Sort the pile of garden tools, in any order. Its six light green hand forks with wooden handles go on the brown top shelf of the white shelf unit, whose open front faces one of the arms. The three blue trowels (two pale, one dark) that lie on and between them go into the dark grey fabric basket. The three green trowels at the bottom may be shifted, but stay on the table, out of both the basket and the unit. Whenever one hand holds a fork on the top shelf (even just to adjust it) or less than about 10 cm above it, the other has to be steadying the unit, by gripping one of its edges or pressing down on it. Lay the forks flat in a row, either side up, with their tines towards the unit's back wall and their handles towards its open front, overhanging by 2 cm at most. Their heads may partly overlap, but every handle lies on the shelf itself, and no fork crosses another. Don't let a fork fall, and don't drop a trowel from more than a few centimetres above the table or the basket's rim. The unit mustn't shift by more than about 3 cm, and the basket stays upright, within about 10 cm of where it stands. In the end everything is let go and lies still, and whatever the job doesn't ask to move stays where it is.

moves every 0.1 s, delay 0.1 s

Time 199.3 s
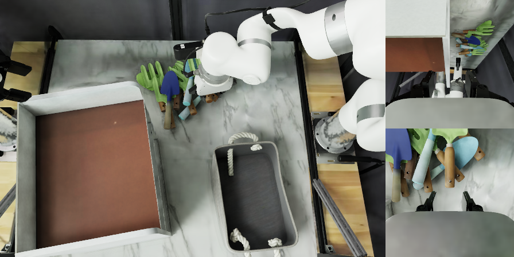C570 R511717357498599510403500477042 L415638323563577512482500598051

L499501498
hold
hold
hold
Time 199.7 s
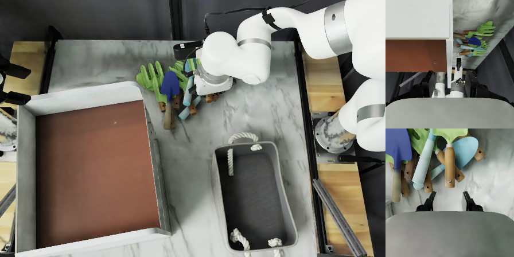C570 R511717357498599510403500477042 L415639322563577512482500598051

hold
R498505508 L503509501
R497510516 L506518501
R496516524 L506523502
R494520530 L506522502
R496524521 L506519502
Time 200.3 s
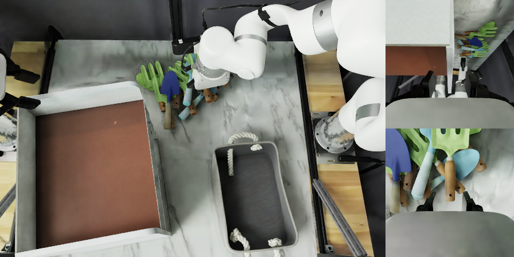C570 R509722365497599510403500476042 L417645322564576511482500598051

R498526510 L506516502
R500522503 L506514501
R502517500 L505513501
R501514500 L503508501
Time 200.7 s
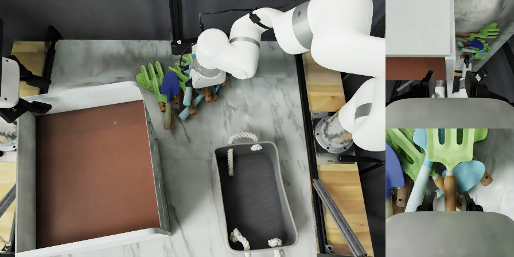C570 R508731369497599510403500477042 L420651322563576512482500598051

R501513500 L501503501
R501507500500501500460 L500500500500501500460
R501502499500501500460 L500501500500501500460
R501500500500500500471 L500500500500500500462
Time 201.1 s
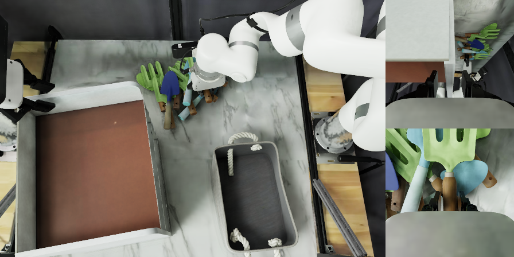C570 R508735369498599510403500478025 L420653323563577511483500598030

R500500500500500500480 L500500500500500500480
R500500500500500500480 L500500500500500500490
R500500500500500500480 L500500500500500500490
L500500500500500500490
R500490499
R500480499
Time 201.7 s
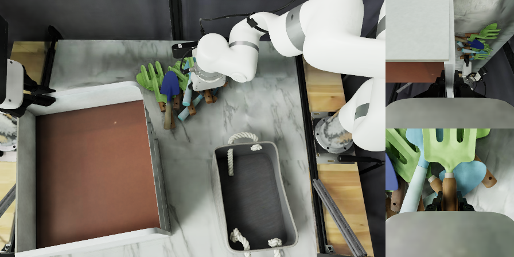C570 R508735369498599510402500478021 L420653323563577511482500598011

R498470498
R499466497
R498461493
R499458489
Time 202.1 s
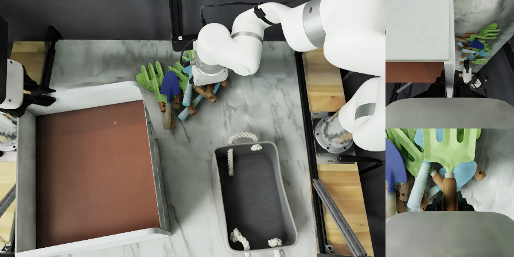C570 R509721367499599510402501478021 L420653323563577511482500598011

R499466491
R498476494
R500489497
R498496499
